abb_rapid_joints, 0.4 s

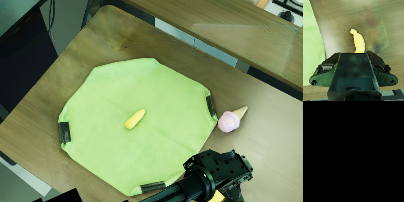R joints -27 17 13 1 60 -18, 295 -153 52, 0 3 -100, -19 -98 -3, 45. Camera 105 -140 756, 36 23 -91, 55 -84 0
MoveAbsJ [-27.4,17.0,13.2,0.9,60.2,-17.7], vmax, fine, tool0;
g_MoveTo 45.4;

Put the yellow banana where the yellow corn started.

MoveAbsJ [-28.9,18.5,12.1,0.0,59.5,-18.7], vmax, fine, tool0;
g_MoveTo 45.8;
